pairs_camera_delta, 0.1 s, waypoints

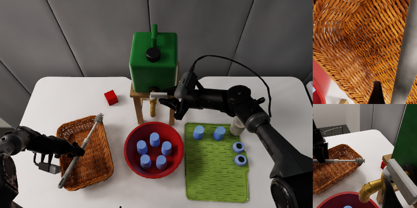R 27 -24 706, -85 -8 53, 38 -78 49, 32. L -300 181 849, 46 39 80, -85 -4 52, 47. Camera 896, -2 -54 -84

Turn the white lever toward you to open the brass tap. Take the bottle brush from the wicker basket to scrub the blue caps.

R: position x=-4 y=+6 z=-4 rotation rx=-1.7 ry=+6.5 rz=+2.7 grip=-1 | L: position x=+4 y=+7 z=+11 rotation rx=+0.4 ry=+0.0 rz=+0.7 grip=-1
